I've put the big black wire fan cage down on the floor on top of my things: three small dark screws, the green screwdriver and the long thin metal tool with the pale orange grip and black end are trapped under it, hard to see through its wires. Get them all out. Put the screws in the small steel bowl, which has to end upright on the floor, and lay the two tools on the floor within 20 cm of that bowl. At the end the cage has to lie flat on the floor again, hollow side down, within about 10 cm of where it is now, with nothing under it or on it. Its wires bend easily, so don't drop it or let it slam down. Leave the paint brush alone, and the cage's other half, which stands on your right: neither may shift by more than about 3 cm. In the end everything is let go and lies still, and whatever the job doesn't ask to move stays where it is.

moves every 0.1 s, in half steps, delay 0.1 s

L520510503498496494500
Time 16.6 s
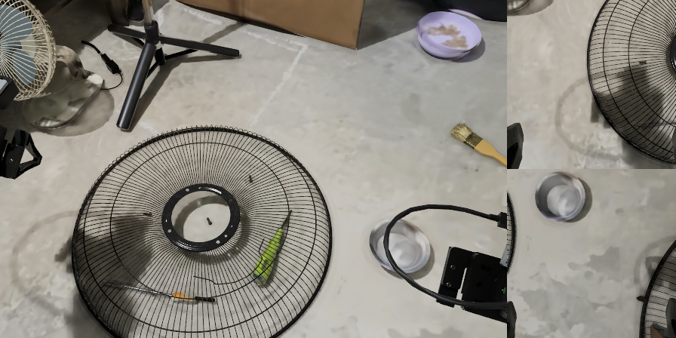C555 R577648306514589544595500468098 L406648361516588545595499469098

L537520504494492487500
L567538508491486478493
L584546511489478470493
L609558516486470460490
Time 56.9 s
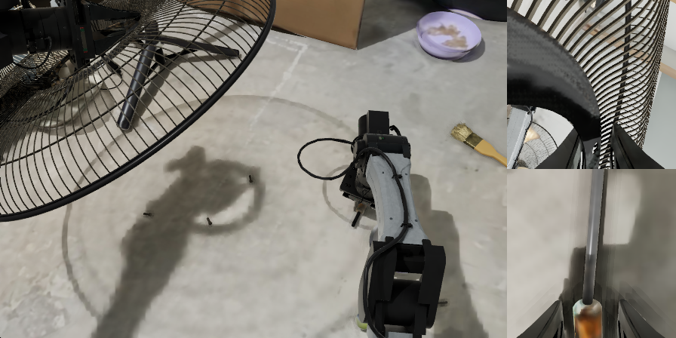C555 R562719382513597522588498453036 L459613393588523542499413549020

R501450498
R497412484
R491388469
R452394464500488500500
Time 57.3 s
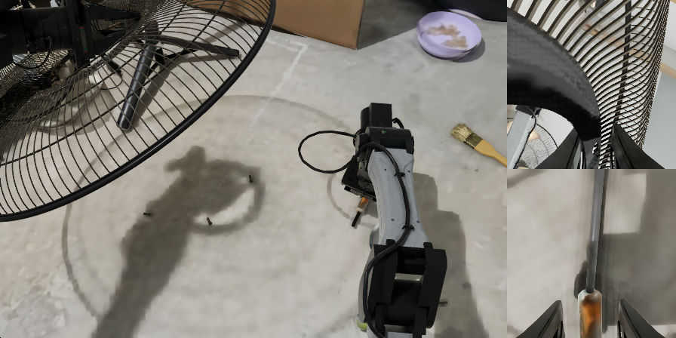C555 R562713383514596523588499453037 L459613393588523542499413549020

R415386473504478501500
R369404480513462500500
R338432481515450500500
R328460469513444500500
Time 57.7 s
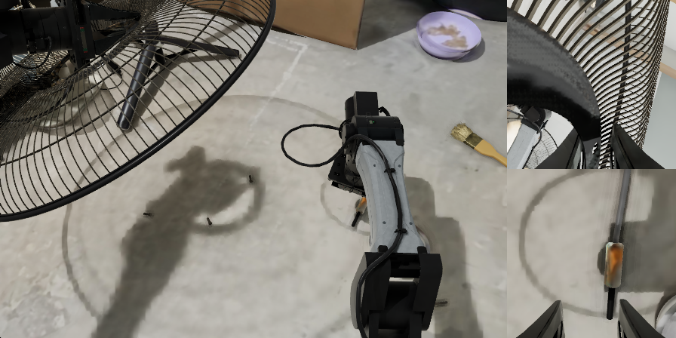C555 R549702378511597523593498462037 L459613393588523542499413549020

R336468479519444501500
R342474481521444502500
R345472483522446504500
R341466482524444505500
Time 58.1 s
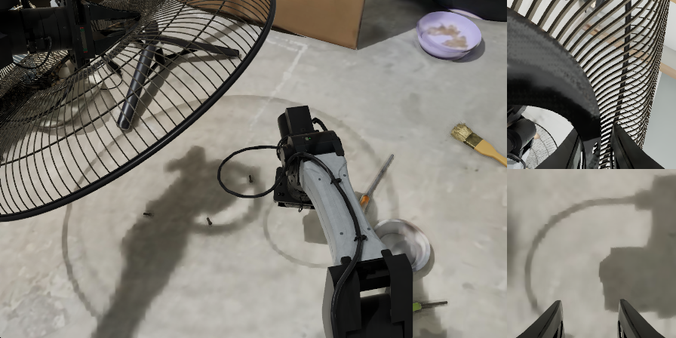C555 R522702370504596526600498491037 L459613393588523542499413549020

R338464481524444505500
R344470479522446504500
R349476482520446505500
R382504497516462506500
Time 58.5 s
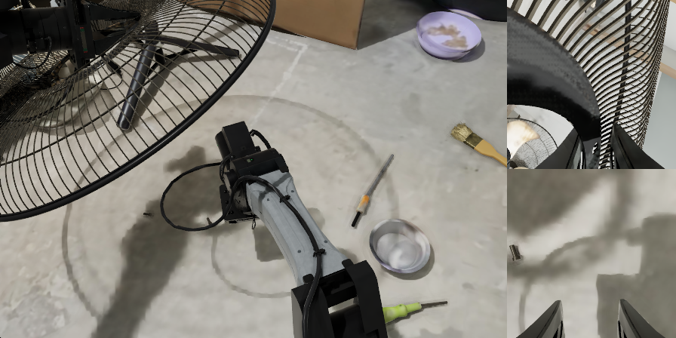C555 R496701366495594533598499519037 L459613393588523542499413549020

R414530513512476505500
R452548527509488504500
R476562532504494501500
R487542527
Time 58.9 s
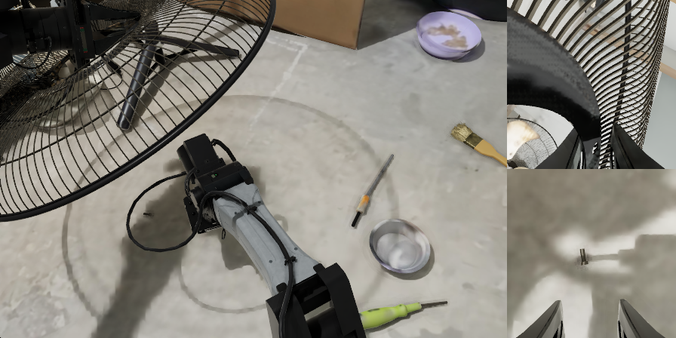C555 R482705365488593536595500532037 L459613393588523542499413549020

R491518519505498503500
R492500517507498504500
R494494514507498504500
R495496512505498503500
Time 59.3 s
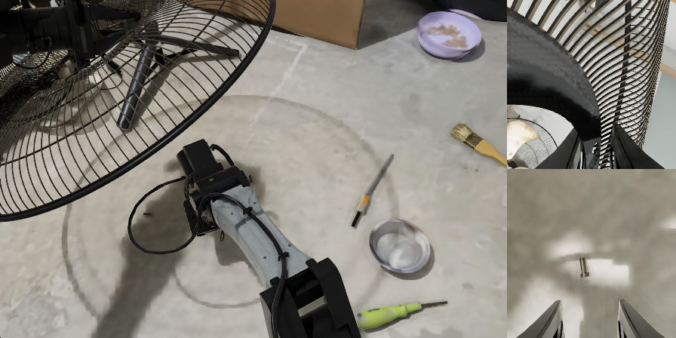C555 R482709366488593535595500532037 L459613393588523542499413549020

R496498509
R496498509
R496498509
R496498509
R498498509
R496498509
R496498509
R498498509
R498498509
R496498509
R492514515
R486528523
R483542528
R483550526
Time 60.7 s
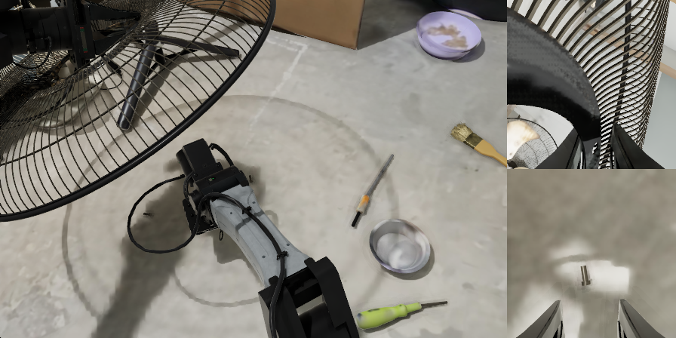C555 R481711368488592536595500532037 L459613393588523542499413549020

R485546521
R489536518
R489528520505498503500
R491528519505498503500
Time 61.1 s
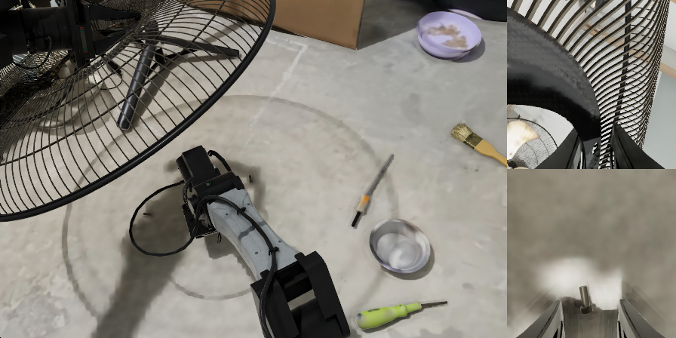C555 R480718370488593535595499532037 L459613393588523542499413549020

R492536515
R494540514
R494540508
R497540503
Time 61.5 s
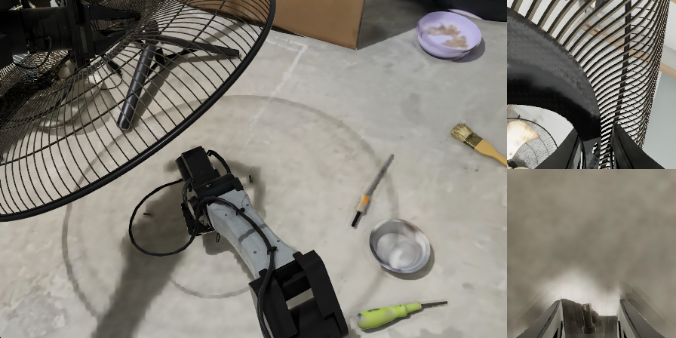C555 R479719372487591538595500532037 L459613393588523542499413549020

R499540498
R501540498
R503540495495498497469
R503540495495498497469
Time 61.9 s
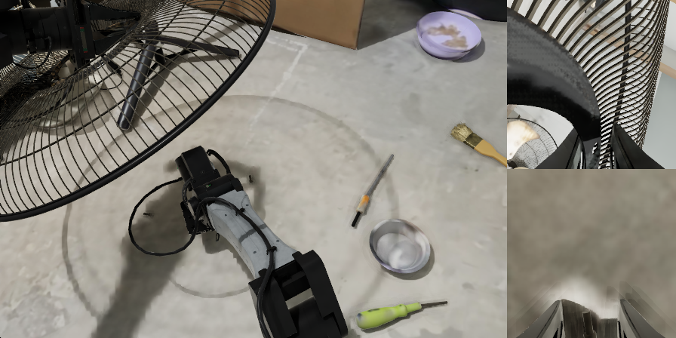C555 R478719373487591540595500532030 L459613393588523542499413549020

R502540493495498497483
R504540491493498496500
R505532490493498496500
R505522490493498496500
R505522490493498496506
R505522490493498496500
